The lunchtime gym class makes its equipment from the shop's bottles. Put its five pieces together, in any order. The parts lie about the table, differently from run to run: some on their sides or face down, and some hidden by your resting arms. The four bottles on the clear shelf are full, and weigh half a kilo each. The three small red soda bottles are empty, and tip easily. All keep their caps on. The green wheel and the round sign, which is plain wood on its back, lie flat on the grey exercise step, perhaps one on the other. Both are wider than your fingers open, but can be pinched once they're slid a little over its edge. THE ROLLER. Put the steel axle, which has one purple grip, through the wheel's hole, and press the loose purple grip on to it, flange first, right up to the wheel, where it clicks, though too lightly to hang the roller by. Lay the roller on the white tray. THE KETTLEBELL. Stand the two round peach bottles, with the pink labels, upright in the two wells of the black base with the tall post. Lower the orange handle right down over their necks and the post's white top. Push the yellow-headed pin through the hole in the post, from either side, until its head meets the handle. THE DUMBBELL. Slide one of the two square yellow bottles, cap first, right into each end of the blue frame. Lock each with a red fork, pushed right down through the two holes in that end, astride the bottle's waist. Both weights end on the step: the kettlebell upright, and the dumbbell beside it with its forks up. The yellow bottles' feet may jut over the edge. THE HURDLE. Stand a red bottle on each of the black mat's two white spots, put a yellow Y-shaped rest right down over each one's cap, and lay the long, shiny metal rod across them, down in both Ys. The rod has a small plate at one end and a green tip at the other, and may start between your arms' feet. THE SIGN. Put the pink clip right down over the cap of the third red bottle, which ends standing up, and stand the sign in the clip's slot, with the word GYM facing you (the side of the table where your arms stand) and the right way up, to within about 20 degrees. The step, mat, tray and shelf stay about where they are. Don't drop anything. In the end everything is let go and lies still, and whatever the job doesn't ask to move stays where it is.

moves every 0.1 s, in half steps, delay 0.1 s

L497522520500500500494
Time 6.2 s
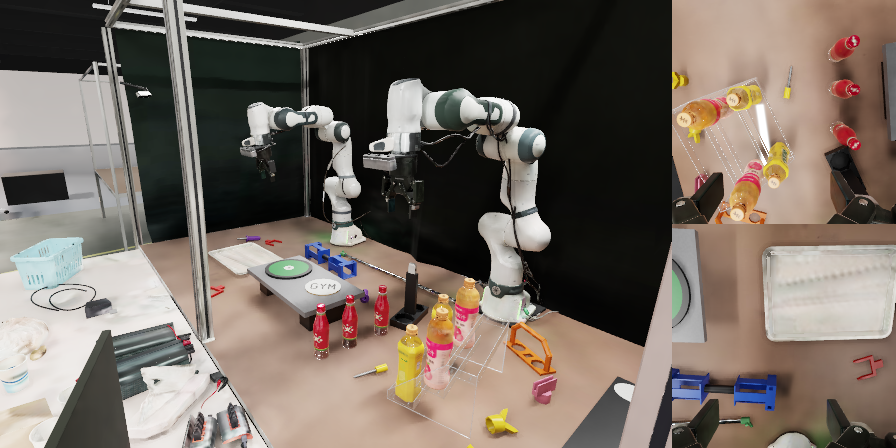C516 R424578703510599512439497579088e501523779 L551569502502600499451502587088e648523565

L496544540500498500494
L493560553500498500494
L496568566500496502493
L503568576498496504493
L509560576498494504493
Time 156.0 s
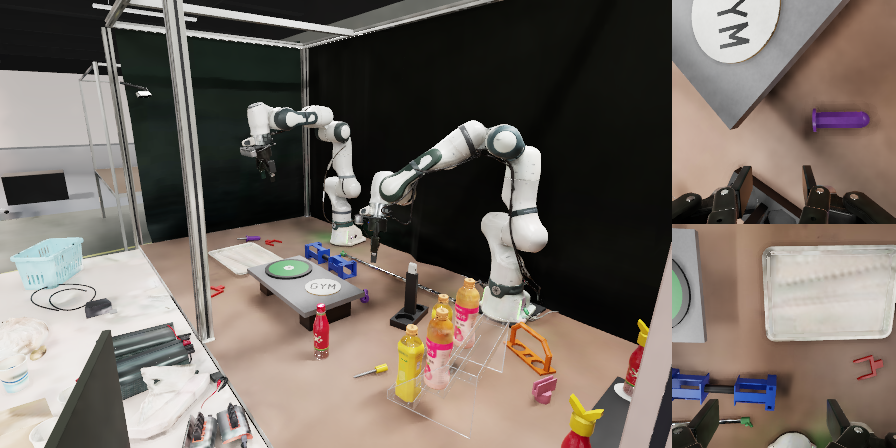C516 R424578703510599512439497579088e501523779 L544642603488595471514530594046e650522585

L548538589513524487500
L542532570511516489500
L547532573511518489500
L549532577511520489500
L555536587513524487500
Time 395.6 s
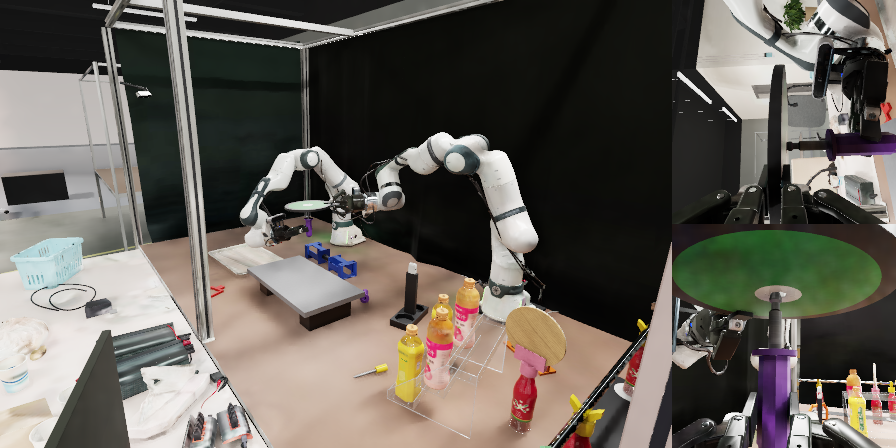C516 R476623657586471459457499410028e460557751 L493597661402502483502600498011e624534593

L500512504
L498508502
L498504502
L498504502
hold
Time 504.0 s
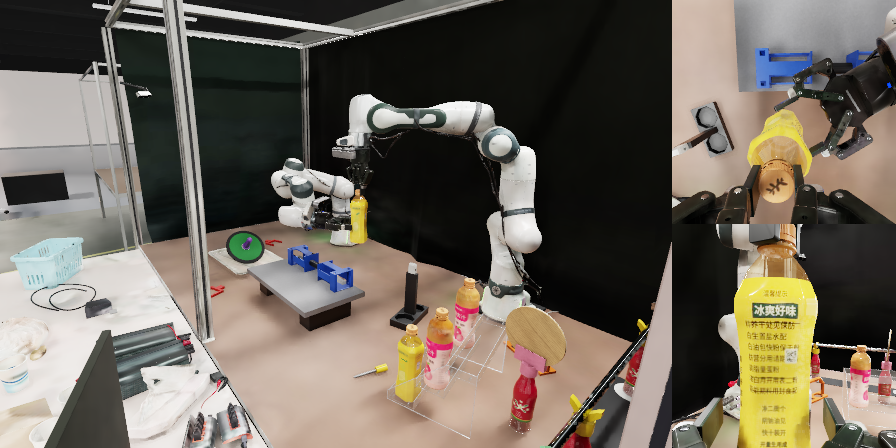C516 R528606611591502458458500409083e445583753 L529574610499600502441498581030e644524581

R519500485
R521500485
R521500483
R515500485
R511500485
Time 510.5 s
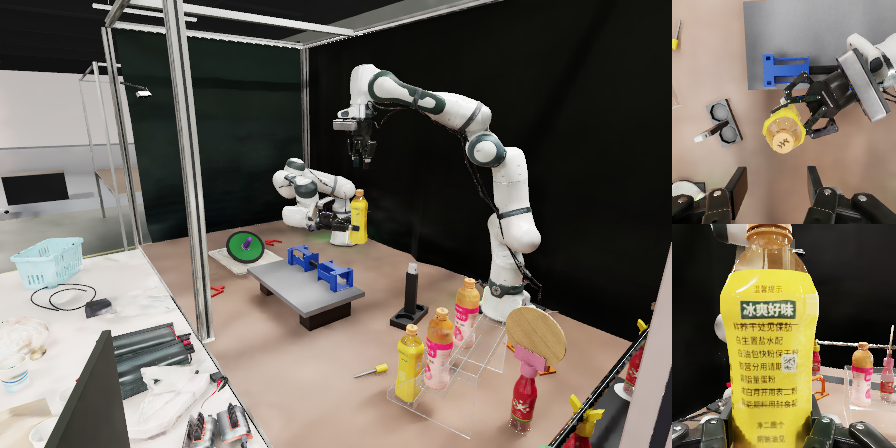C516 R532607608591504458458501409056e448582750 L530549610500600502441498581054e633527582

L492500504
L494500502
L496500500
hold
hold
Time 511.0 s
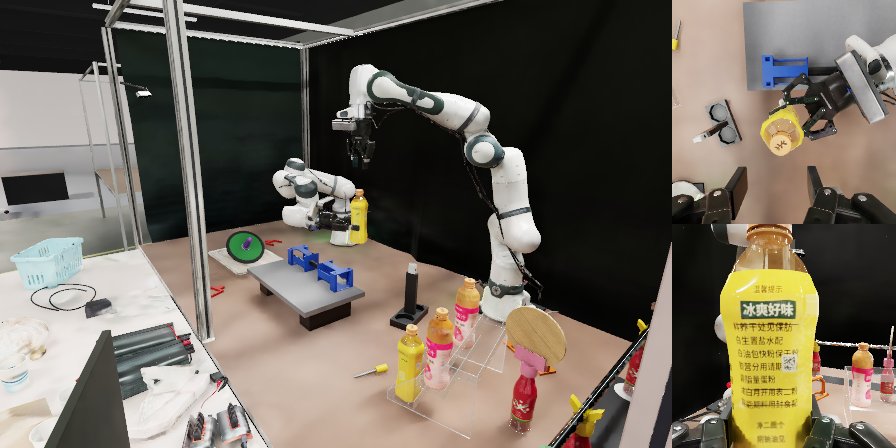C516 R532606608591503458458501409056e448582750 L529549610500600502441499581054e632528582

hold
L502510474500502500500
L509524447500504500500
L513536421500508500500
L516532431500508500500
L525534424500510502500
L533534424502512504500
L539540415502516504500
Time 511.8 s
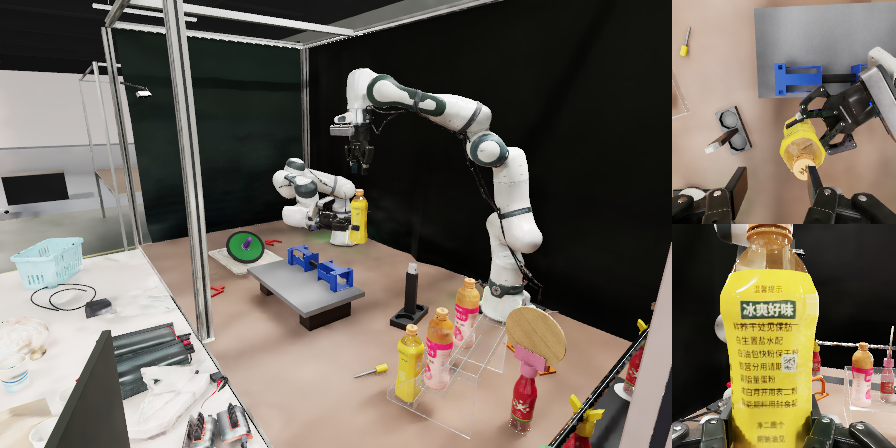C516 R532606608591503458458501409056e447582750 L528554599501600500442501582054e634527580

L538532434504512504500
L540536433506514504500
L540538433508516504500
L539544423508518504500
L537536442510512503500
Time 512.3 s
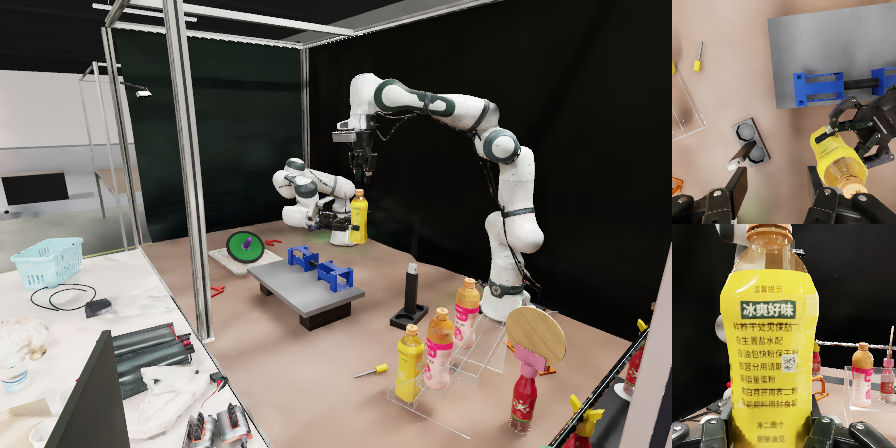C516 R532606608591503458458501409056e447582750 L530559585501600497448503585054e642524578

L536538440510514503500
L538538438510518505500
L538544428510520505500
L537534446510516505500
R496470502 L537536444510516505500
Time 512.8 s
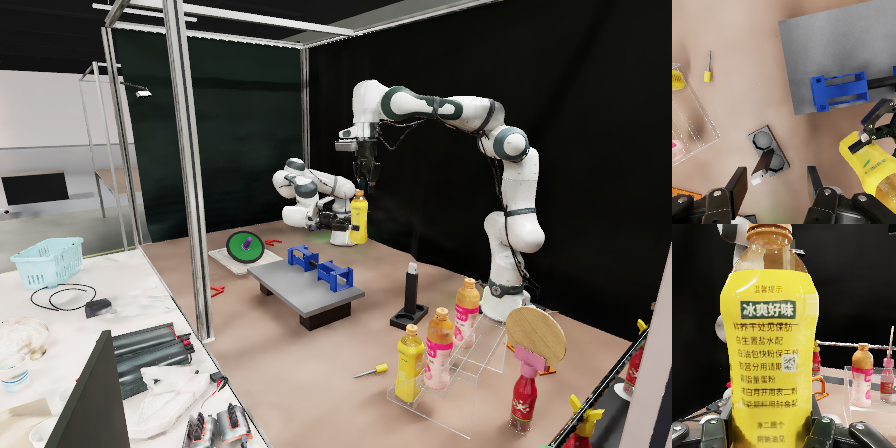C516 R532606608591503458458501409056e447582750 L533565572502600497455504589054e647523576

R492442506502500504490 L536538440510520507500
R491416509504500506490 L538542430510524507500
R493434510508500506490 L535534446510518507500
R491438515513500511490 L537534444510518505500
R491440517515500515490 L537536442510522507500
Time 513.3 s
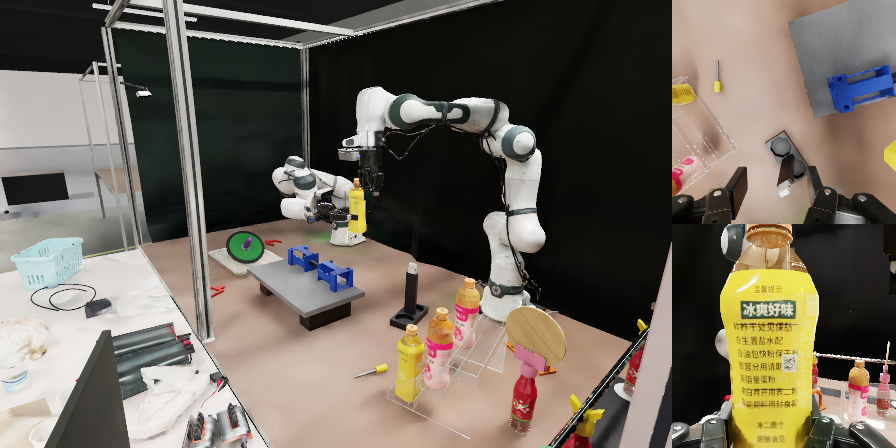C516 R530595608590501457457500410056e447579752 L535571559503600497465504593054e650522575

R489430519517500517490 L538542432510526507500
R493448514515500515490 L533534448510520507500
R487448519517500517490 L535534446510520507500
R481446521517500517490 L535536442508524507500
R473436524519502517490 L536540432508528507500
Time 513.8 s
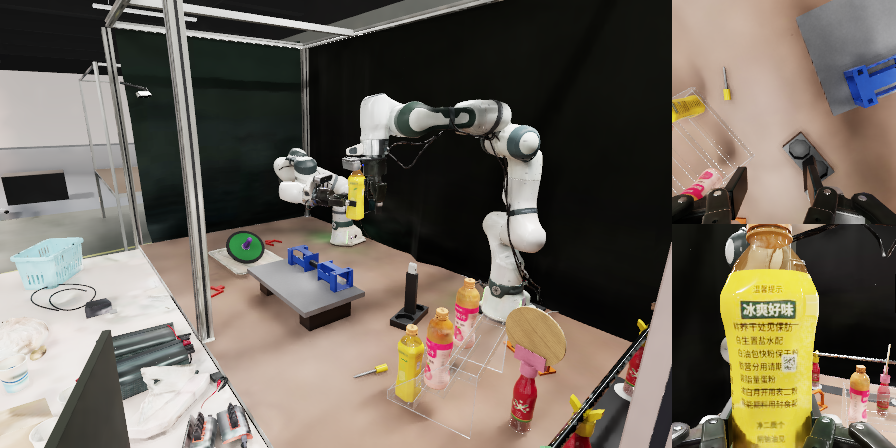C516 R529582611591507458458501409056e449569757 L538577546503600497476504597054e651522574

R475452516515502515490 L533532448508520507500
R463456522517504517490 L535534442509520509500
R454460529517504517490 L534534438509524509500
R442456538519504519490 L536540428509528509500
R452468529517504517490 L533532446508520507500
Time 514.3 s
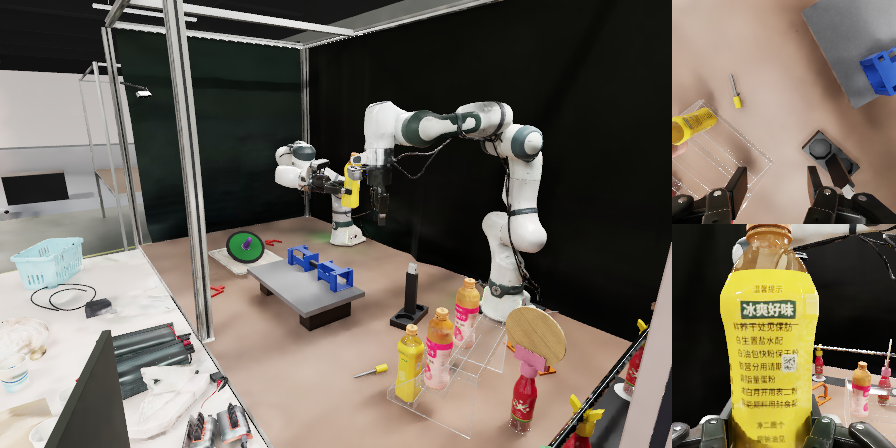C516 R524571617590514459459504409056e451559763 L540583534503600498490503599054e652522572

R444478533517506519490 L533534444506520508500
R440486538519506521490 L528536440506522508500
R433488546521506523490 L530542428506526508500
R446494533519506521490 L525536442506520508500
R440498536519508523490 L524540436506518508500
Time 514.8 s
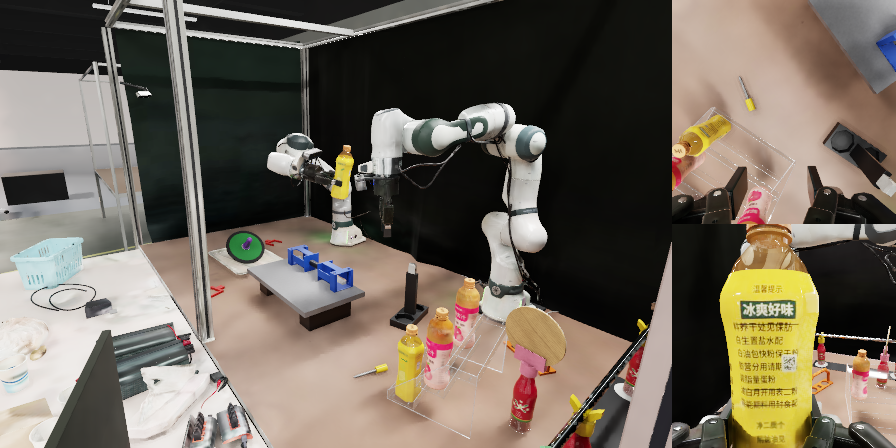C516 R514565626589522461458507409056e453552773 L544588521503600498503502600054e652522570

R438504538522508525490 L520542433506520508500
R429504546524510527490 L521548423506522508500
R442504534519510523490 L516540439506518508500
R436504536519510523490 L516542437506516508500
R432508538522510527490 L516544433506516508500
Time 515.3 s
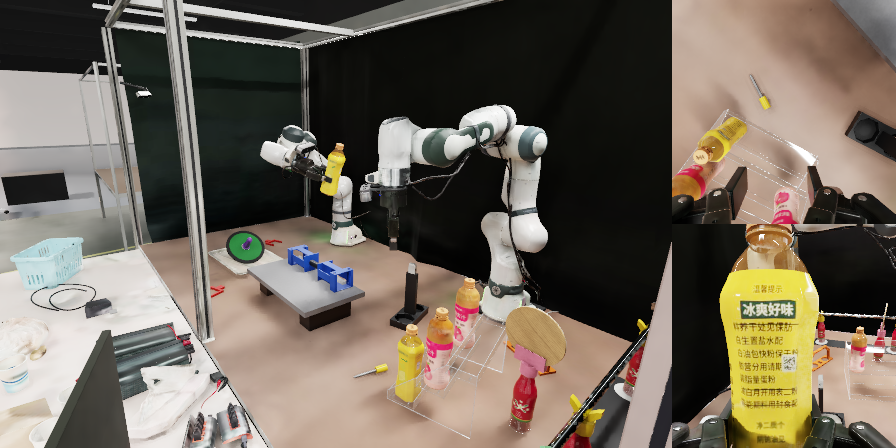C516 R504564635586533462457509410056e456546781 L547593509503600498514502599054e651522568

R423508545526512528490 L519546423506518508500
R436504530521512523490 L516538439506514508500
R430500532522512525490 L516540435506514508500
R424500535524512527490 L514540433506514508500
R414500543526514530490 L515544423506514508500
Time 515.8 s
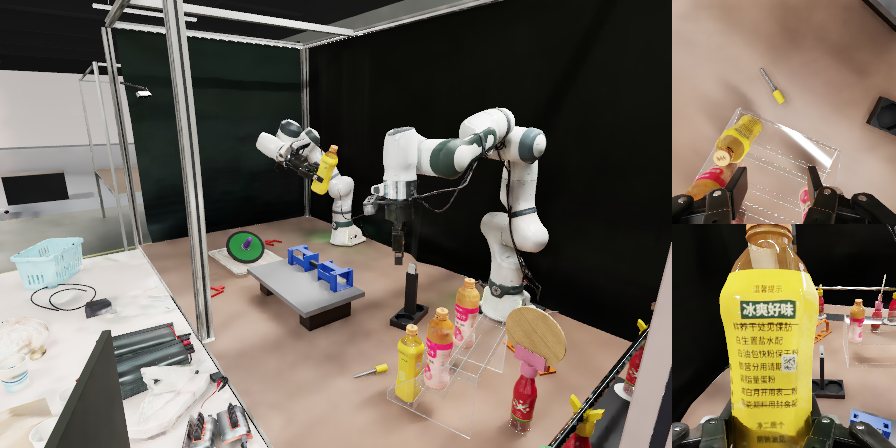C516 R495566645582545464454513412056e460542788 L550600497503600498522502597054e648523565

R428494528520514525490 L512534437507510510500
R422490531520514527490 L510536433507510510500
R418490535522514529490 L508538429507510510500
R408492542526516532490 L509542421507512510500
R423488527520516527490 L504534438509508509500
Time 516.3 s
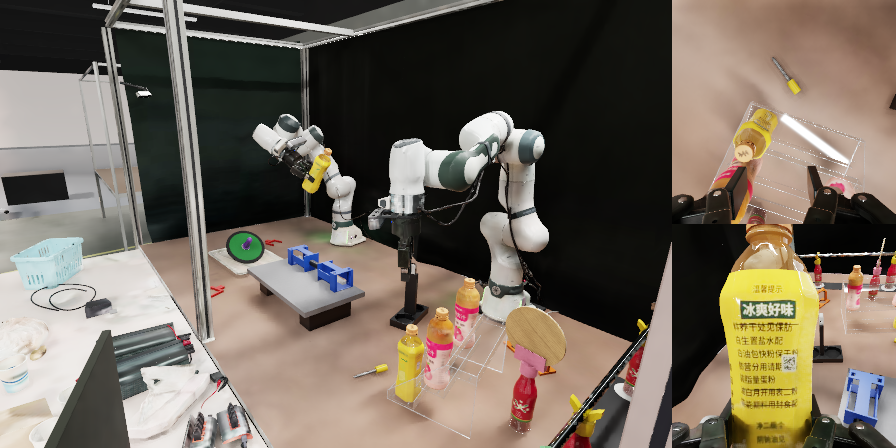C516 R485567655575558467451515414056e464538793 L553606484504600497529502596054e644525561

R420490531520516529490 L504536442509508509500
R416494535522516531490 L503538444507508512500
R407498546526518532490 L504540440507508512500
R399504550526520534490 L505542448507506512500
R397510550524520537490 L505540456507504512500
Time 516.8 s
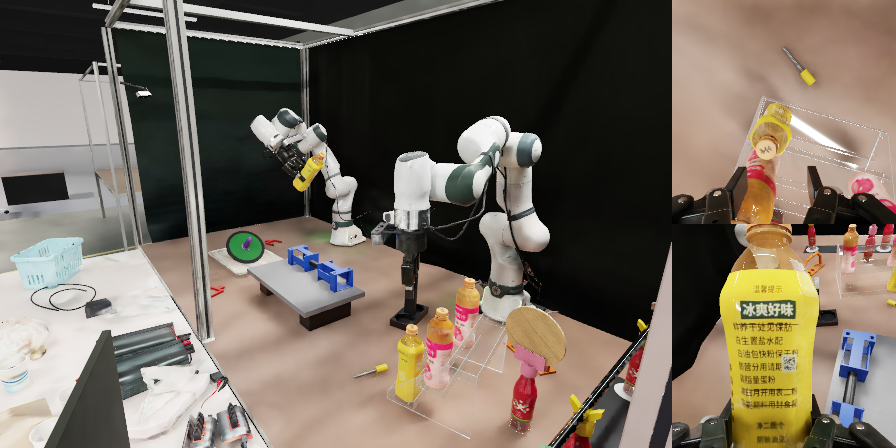C516 R474569664565571472446517418056e468535797 L555614474504600497534501594054e640527556

R399516552524520537490 L502538464507502510500
R403526548524520537490 L501526476507502510500
R409536546524522535490 L499514484505502512500
R412546543524522535490 L499504488505500512500
R420560541524522535490 L501500490505500512500
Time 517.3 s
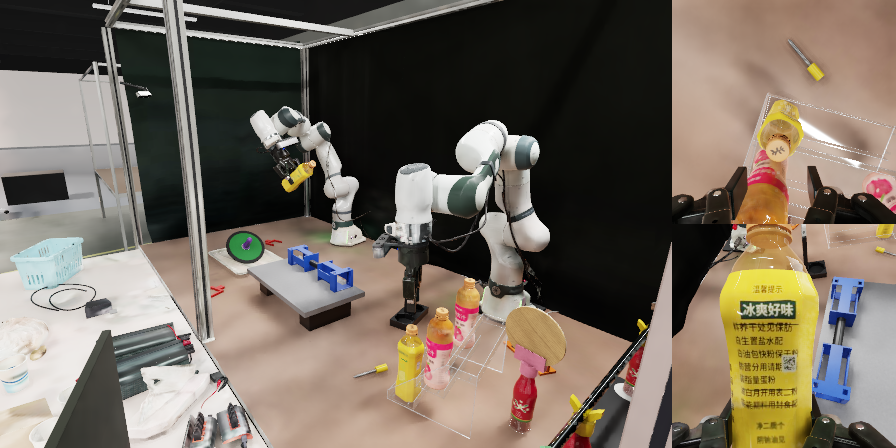C516 R461575675550584477438515423056e474532800 L555619470505600498535500594054e637529554

R424570537522520533490 L502500492507500512500
R428574530520520533490 L504500492507500512500
R431580522518520533490 L504500492507500512500
R435582518516520531490 L504500492507500512500
R439584516516520531490 L504500492507500512500
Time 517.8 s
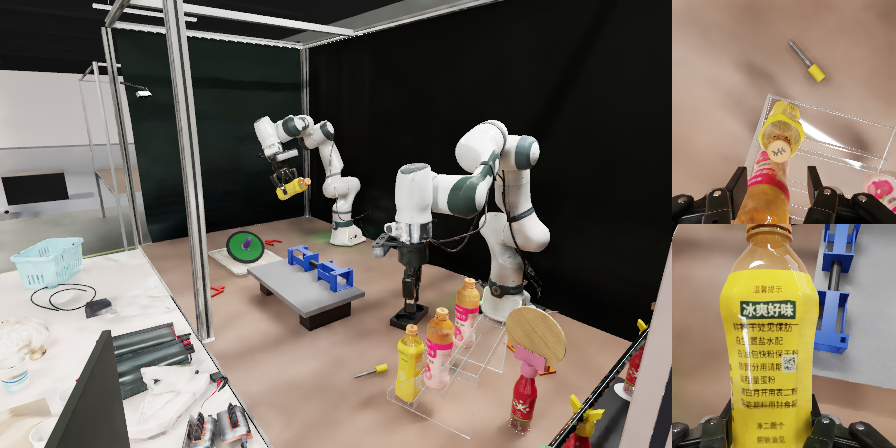C516 R453590683535592484432514428056e478530803 L555619470504600498535501594054e637529554

R446554509512518525490 L504500492505500512500
R448554507512518525490 L506502492505500510500
R444558505510518525490 L506502492505500510500
R442570508512518527490 L506502492505500510500
R446552505509516523490 L506502492505500510500
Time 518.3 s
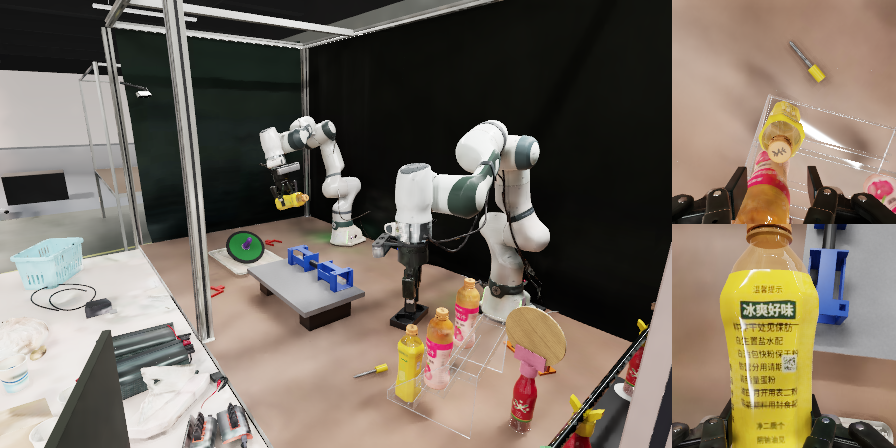C516 R450604686525596489428511432056e480529804 L555619470504600498535501594054e637529554

R446556505509516523490 L506502492505500510500
R442560506509516523490 L506502494505500510500
R436570506510516525490 L506502498504500508500
R434580508510516525490 L504504502
R432584508510516525490 L502504506
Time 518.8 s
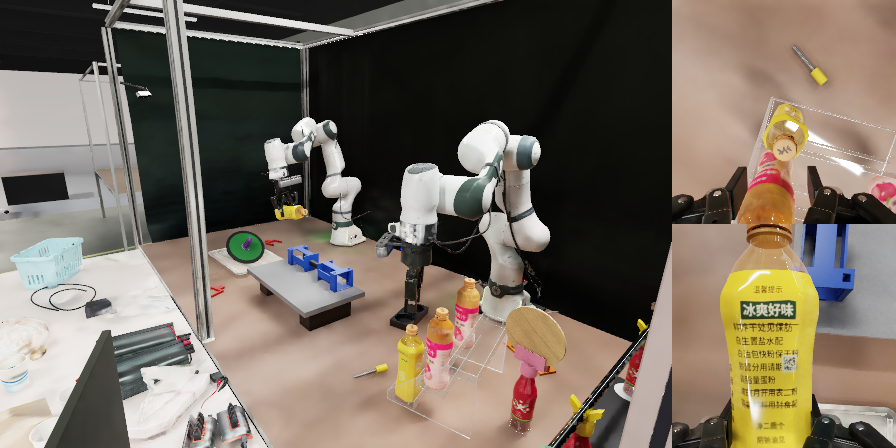C516 R448619688517598492425508435056e482528803 L555619468501600500535500594054e638529553

R432586508510514525490 L500504508
R432584502510514525490 L500504508
R434582496510512527490 L500504508
R433580492510512527490e525488414 L502504508
R433564486508510528490e525490416 L502502506
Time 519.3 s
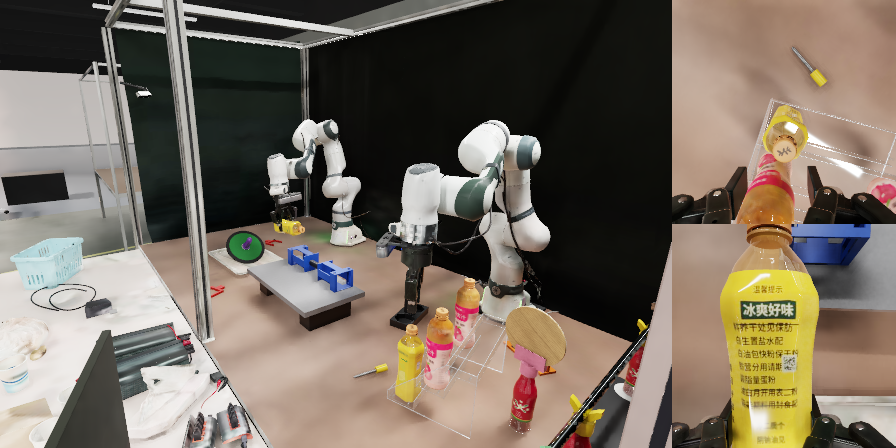C516 R445638691511599495422505438056e484526797 L555619468500600500535500594054e638529553

R435550482508510526490 L504500506
R435534480505510524490 L502498504
R437526478505510524490 L502496504
R436520472503508524490 L502496504
R440514470503508522490 L502496504
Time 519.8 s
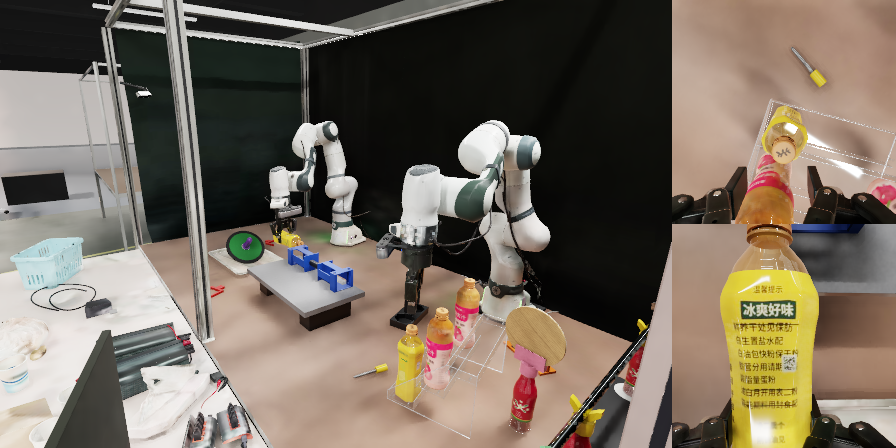C516 R443652691506600498421503439056e483527787 L555620468500600500535500594054e638529553

R444506465501508518490 L502496504
R446494467499508514490 L502496504
R450486465497508512490 L502496504
R450484465497506512490 L504496504
R452482465497506512490 L504496504
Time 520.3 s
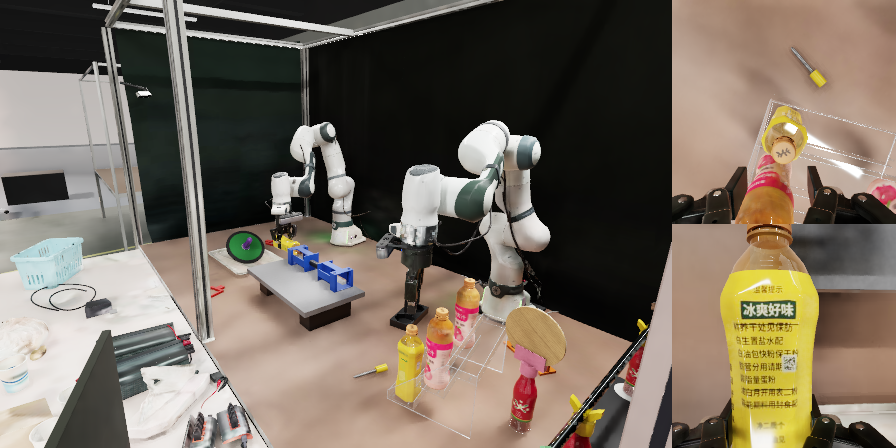C516 R442658689503600500420502440056e480528783 L555620468500600500535500594054e638529553

R454484465497506512490 L504496504
R454484465497508512490 L504496504
R452482467497508514490 L504496504
R452480469497508514490 L504496504
R454482469497506514490 L504498504
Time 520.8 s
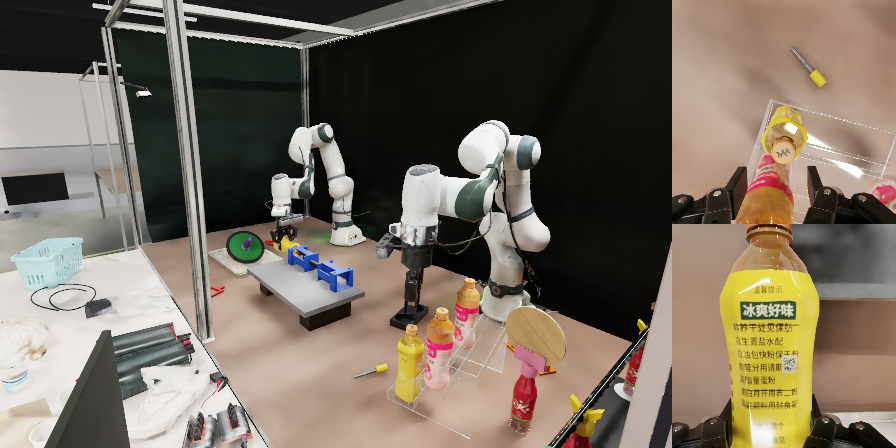C516 R443659687503600500420502440056e477530783 L555620468500600500535500594054e638529553

R454482471499506514490 L502498504
R454480471499506512490
R456480473497508512490
R456480475497508512490
R455480477499508512490
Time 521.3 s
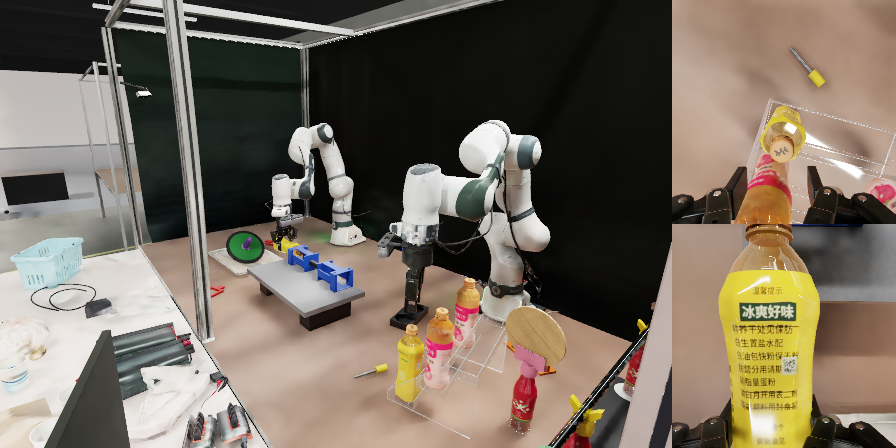C516 R443659686502600500420502440056e477530782 L556619469499600500535500594054e638529553

R453480477499506512490
R453480479499506512490
R453478479499506512490
R453478479499506512490
R453478479499506512490
R453478479499506512490
R453478479499506512490
R459480482499506510490
R469484488498504508490
